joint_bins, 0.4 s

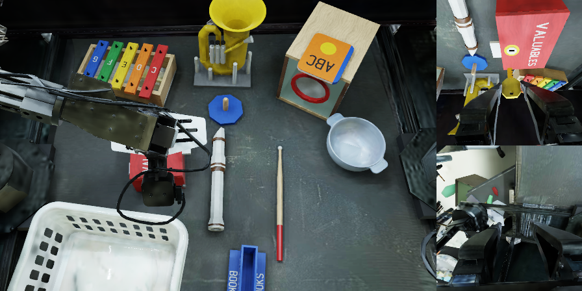R joints 53 -20 15 8 82 53, -260 -322 275, -25 1 -97, 97 2 -25, 41. L joints -9 4 16 28 76 69, 47 109 157, 46 -1 -89, -4 100 -3, 27. Camera -296 21 770, 45 -1 -89, -2 -100 -1

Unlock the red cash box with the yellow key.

128 128 128 128 128 128 177 128 132 133 129 121 123 0
